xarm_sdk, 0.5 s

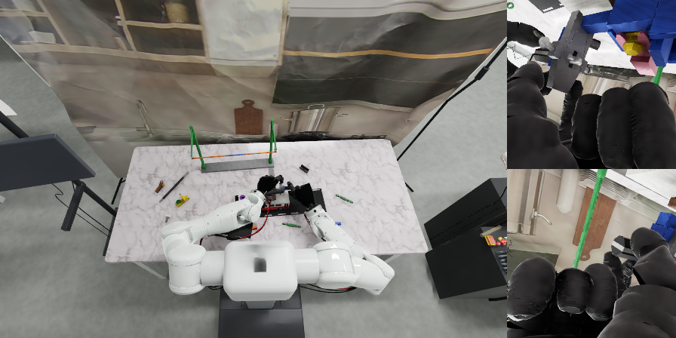R 449 -162 160, 50 67 -54, -71 -4 -70, 27, tips 1 -143 198, -7 -166 188, -12 -132 120, 20 -127 119, 24 -145 107. L 448 -121 180, 5 -87 -50, 100 5 0, 33, tips -17 136 210, -9 171 195, -15 134 118, 3 130 110, 11 131 104. Camera -185 2 1382, 52 1 -85, -2 -100 -2
right.set_servo_cartesian([449.2, -162.0, 159.5, -127.8, 27.3, -56.4])
right.set_gripper_position(237)
right.move_thumb(1.1, -142.9, 198.2)
right.move_index(-7.4, -165.9, 188.0)
right.move_middle(-11.7, -132.1, 120.2)
right.move_ring(20.0, -127.1, 119.3)
right.move_little(24.1, -144.6, 107.2)
left.set_servo_cartesian([448.2, -120.8, 179.6, 179.8, 60.2, 92.8])
left.set_gripper_position(289)
left.move_thumb(-16.5, 135.9, 210.2)
left.move_index(-8.9, 171.5, 195.2)
left.move_middle(-14.8, 134.4, 118.0)
left.move_ring(3.4, 130.2, 109.5)
left.move_little(11.1, 131.3, 104.3)

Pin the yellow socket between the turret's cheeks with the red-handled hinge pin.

right.set_servo_cartesian([448.9, -161.2, 160.2, -127.6, 27.4, -56.2])
right.set_gripper_position(261)
right.move_thumb(1.7, -143.5, 197.9)
right.move_index(-7.1, -165.2, 187.6)
right.move_ring(20.0, -127.1, 119.4)
left.set_servo_cartesian([448.1, -117.2, 206.0, 179.8, 58.8, 92.5])
left.set_gripper_position(312)
left.move_thumb(-16.6, 135.8, 210.2)
left.move_index(-9.0, 171.6, 195.3)
left.move_ring(3.3, 130.2, 109.5)
